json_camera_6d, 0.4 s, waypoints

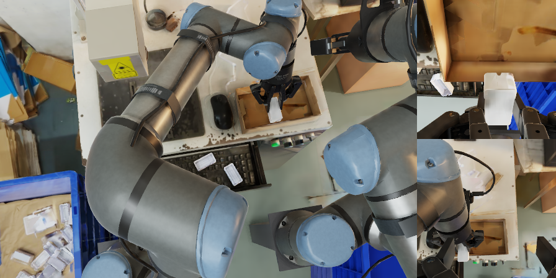R 259 -192 666, -7 -23 97, 98 -18 3, 87. L 183 -92 935, 9 61 79, 98 -20 5, 31. Camera 1013, 0 -25 -97
{"right": {"position": [0.259, -0.192, 0.666], "rotation": [-0.164, -0.958, -0.236, 0.984, -0.176, 0.029], "gripper": 0.087}, "left": {"position": [0.183, -0.092, 0.935], "rotation": [-0.189, -0.770, 0.609, 0.978, -0.202, 0.048], "gripper": 0.031}}

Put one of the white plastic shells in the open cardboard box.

{"right": {"position": [0.259, -0.192, 0.666], "rotation": [-0.164, -0.958, -0.236, 0.984, -0.176, 0.029], "gripper": 0.087}, "left": {"position": [0.220, -0.102, 1.010], "rotation": [-0.181, -0.772, 0.610, 0.980, -0.193, 0.046], "gripper": 0.000}}
